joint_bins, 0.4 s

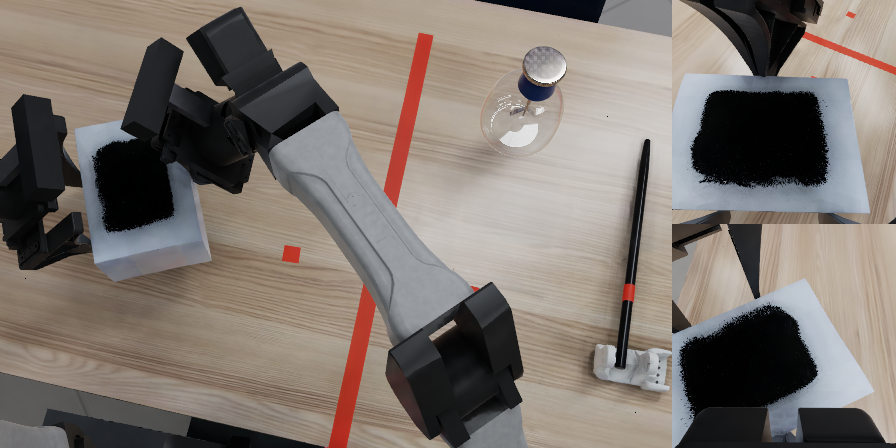R joints 45 141 137 -58 -33 -35, 339 190 103, -11 67 -74, 99 3 -12, 0. L joints 31 93 69 -72 45 96, 271 307 108, 29 -64 -71, -90 -44 2, 74. Camera 73 -13 910, 29 6 -96, 20 -98 0

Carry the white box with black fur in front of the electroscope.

128 129 131 126 129 127 0 128 129 129 128 127 128 255
